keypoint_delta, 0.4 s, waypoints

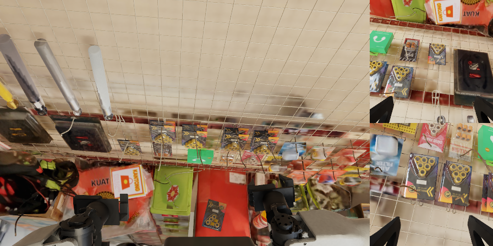R 244 845 282, 5 60 80, -98 18 -7, 75. L -200 817 218, 5 81 58, -100 6 1, 89. Camera 1434, 1 87 49, 100 -1 0

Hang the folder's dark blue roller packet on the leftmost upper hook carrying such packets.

R462616500515558437504537462
